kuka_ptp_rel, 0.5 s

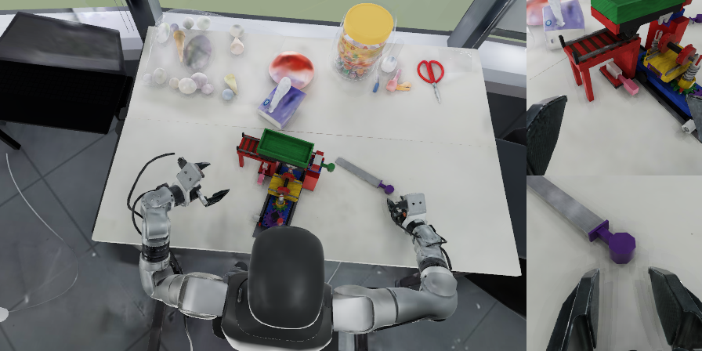R joints -31 -81 64 24 85 -17 23, 325 -330 31, 82 23 -52, 28 -96 3, 35. L joints -15 42 29 -27 -20 55 -66, 292 174 156, 61 -69 -38, -75 -66 0, 85. Camera -41 37 993, 39 2 -92, 9 -100 2

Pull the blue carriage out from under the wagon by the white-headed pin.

L: PTP_REL {A1 -0.12, A2 0.23, A3 -0.08, A4 0.14, A5 -0.01, A6 -0.11, A7 -0.09}
L: GRIP(85.6)
